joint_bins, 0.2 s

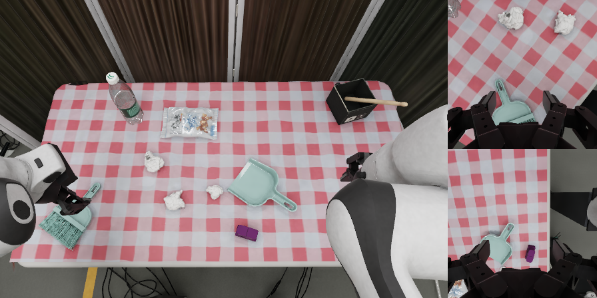R joints 1 -41 -1 -153 0 112 45, 329 -249 312, 1 2 -100, -100 0 -1, 85. L joints 10 -26 13 -164 -11 145 36, 357 363 184, 19 -14 -97, -76 -64 -5, 63. Camera 186 -15 890, 39 3 -92, 5 -100 -1

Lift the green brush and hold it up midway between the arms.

128 128 128 128 128 128 128 255 122 145 141 127 106 150 135 190
